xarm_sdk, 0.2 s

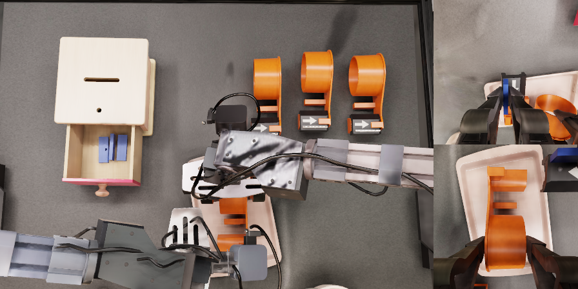R 33 -36 77, -18 -7 -98, -2 100 -7, 47. L -62 38 89, 1 -5 -100, 100 3 1, 6. Camera 0 3 833, 16 -2 -99, 0 -100 2
right.set_servo_cartesian([32.8, -35.9, 77.0, -176.1, -10.6, -179.5])
right.set_gripper_position(632)
left.set_servo_cartesian([-62.5, 37.8, 89.2, 179.6, 2.7, 91.7])
left.set_gripper_position(80)

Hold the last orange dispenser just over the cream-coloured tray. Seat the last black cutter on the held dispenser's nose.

right.set_servo_cartesian([33.8, -36.4, 74.8, -175.8, -10.6, -179.8])
right.set_gripper_position(27)
left.set_servo_cartesian([-64.1, 13.6, 80.5, 179.8, 4.2, 91.2])
left.set_gripper_position(0)
